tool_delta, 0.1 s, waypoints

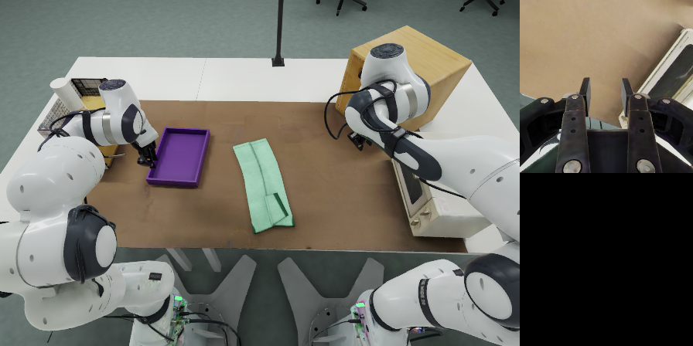R 333 701 589, 17 98 5, 85 -17 49, 34. L -401 824 613, 0 100 -2, 3 -2 -100, 34. Camera 1008, -1 83 56, 100 1 0

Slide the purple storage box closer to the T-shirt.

R493534486501500500499 L510489540503500503506
